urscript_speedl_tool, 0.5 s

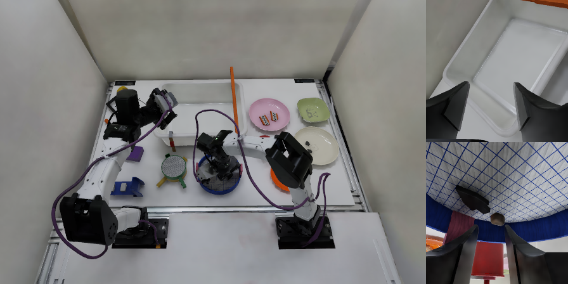R 78 927 448, 12 99 6, -61 2 79, 34. L -154 683 561, 66 31 68, 55 41 -72, 57. Camera 959, 0 85 52, 100 0 0

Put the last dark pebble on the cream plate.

speedl(in_tool([0.000, 0.001, 0.023, -0.02, 0.01, 0.00]), a=5) # right
rq_move(154) # right
speedl(in_tool([0.000, 0.000, 0.000, 0.00, 0.00, 0.00]), a=5) # left
rq_move(87) # left
